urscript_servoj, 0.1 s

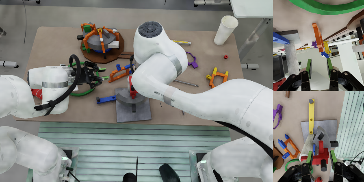R joints 19 -21 31 -127 12 110 130, 273 -30 224, 0 1 -100, -99 -11 0, 40. L joints -18 -24 -4 -164 -107 141 -32, 386 154 110, 37 -79 -49, 93 34 16, 40. Camera -150 0 1036, 44 0 -90, 2 -100 1
servoj([0.3403, -0.3715, 0.5414, -2.2250, 0.2040, 1.9248, 2.2758]) # right
rq_move(130) # right
servoj([-0.3145, -0.4146, -0.0638, -2.8566, -1.8609, 2.4532, -0.5576]) # left
rq_move(131) # left

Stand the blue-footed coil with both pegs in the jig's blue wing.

servoj([-0.3361, -0.4188, -0.0766, -2.8536, -1.9175, 2.5112, -0.7142]) # left
rq_move(129) # left
